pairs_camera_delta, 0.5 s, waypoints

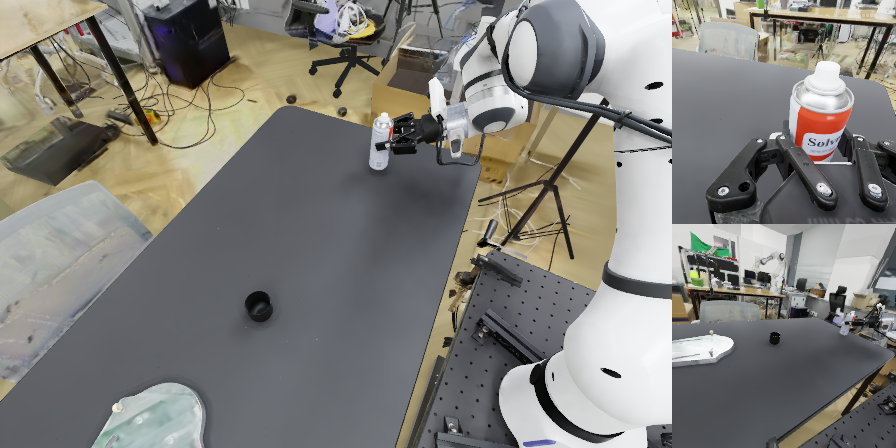R 116 -225 945, -94 14 32, 9 -79 61, 53. Camera 722, 0 -61 -79

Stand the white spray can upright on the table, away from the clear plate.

position x=+0 y=+12 z=+13 grip=-40
